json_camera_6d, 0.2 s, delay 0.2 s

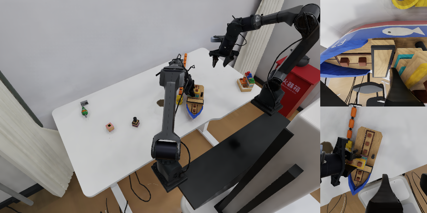R 305 -218 1038, -9 58 81, 99 -4 14, 51. L 188 -79 1150, 49 62 61, 17 -76 63, 31. Camera 932, 0 -64 -77
{"right": {"position": [0.305, -0.218, 1.038], "rotation": [-0.115, -0.812, 0.572, 0.989, -0.042, 0.139], "gripper": 0.051}, "left": {"position": [0.188, -0.079, 1.150], "rotation": [-0.853, 0.207, 0.480, 0.171, -0.757, 0.631], "gripper": 0.031}}

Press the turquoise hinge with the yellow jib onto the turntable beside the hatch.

{"right": {"position": [0.304, -0.218, 1.038], "rotation": [-0.116, -0.813, 0.570, 0.989, -0.044, 0.139], "gripper": 0.051}, "left": {"position": [0.188, -0.079, 1.145], "rotation": [-0.857, 0.367, 0.363, -0.062, -0.771, 0.634], "gripper": 0.000}}
